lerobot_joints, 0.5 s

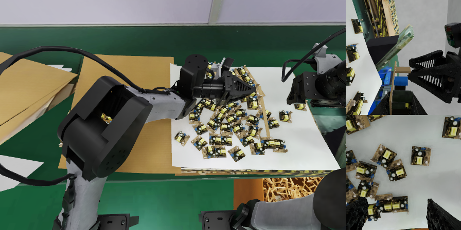R joints -32 93 92 -76 -3 -21, 290 -375 148, 22 -7 -97, -19 -98 3, 59. L joints -40 127 79 46 54 -79, 341 -255 130, -8 -100 -1, -15 0 99, 16. Camera 45 -18 523, 49 -2 -87, -3 -100 1
{"right_j1.pos": -31.7, "right_j2.pos": 92.6, "right_j3.pos": 91.7, "right_j4.pos": -75.9, "right_j5.pos": -2.9, "right_j6.pos": -20.9, "right_grip.pos": 63, "left_j1.pos": -39.9, "left_j2.pos": 127.4, "left_j3.pos": 79.4, "left_j4.pos": 46.3, "left_j5.pos": 54.5, "left_j6.pos": -79.3, "left_grip.pos": 17}

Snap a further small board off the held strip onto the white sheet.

{"right_j1.pos": -16.2, "right_j2.pos": 79.7, "right_j3.pos": 85.2, "right_j4.pos": -79.0, "right_j5.pos": -2.7, "right_j6.pos": -10.4, "right_grip.pos": 63, "left_j1.pos": -39.9, "left_j2.pos": 127.4, "left_j3.pos": 79.4, "left_j4.pos": 46.3, "left_j5.pos": 54.5, "left_j6.pos": -79.3, "left_grip.pos": 0}
